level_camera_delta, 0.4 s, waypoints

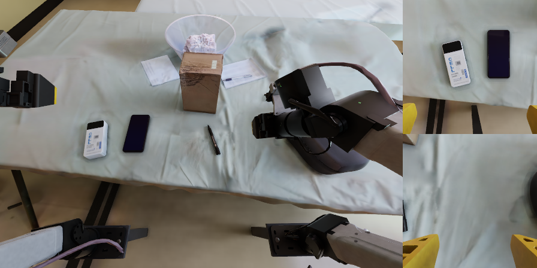R 202 404 250, -2 87 49, 99 -3 10, 59. L -359 251 226, 2 89 45, 100 -2 -1, 93. Camera 566, 0 87 48, 100 0 0

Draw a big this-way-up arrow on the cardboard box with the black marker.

R498492502502499502501 L500500500500500500501
